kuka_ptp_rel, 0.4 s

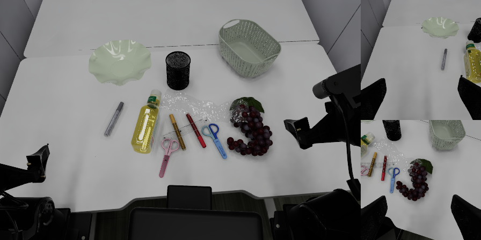R joints 21 33 -43 -3 65 -6, 156 -264 286, 66 18 -73, 37 -92 11, 88. L joints -2 -2 -27 2 65 -2, 98 315 241, 84 2 -54, 3 -100 0, 100. Camera -114 -1 697, 54 -1 -84, -1 -100 1

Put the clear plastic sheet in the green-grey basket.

R: PTP_REL {A1 0.79, A2 10.32, A3 -5.73, A4 1.01, A5 0.01, A6 -4.38}
R: GRIP(88.3)
